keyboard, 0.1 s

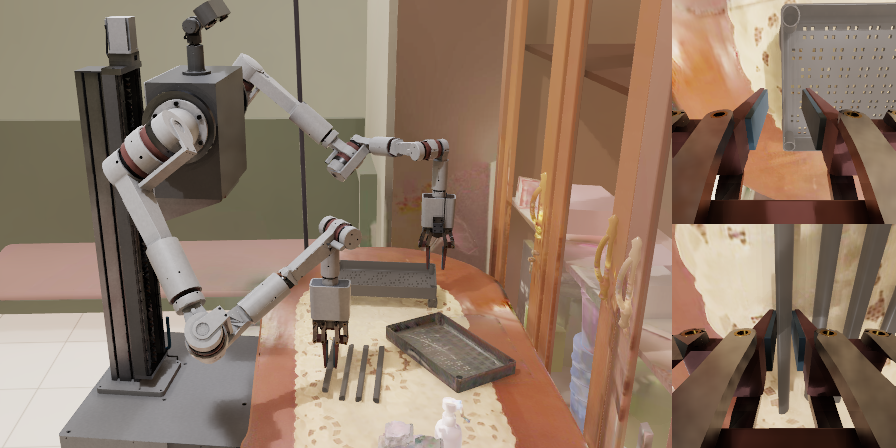R -11 859 1470, 0 100 1, 99 0 -10, 13. L 266 787 1851, 0 100 0, -99 0 11, 32. Camera 889, 0 34 94, 100 0 0

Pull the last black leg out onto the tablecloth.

R> a1 f3 z14
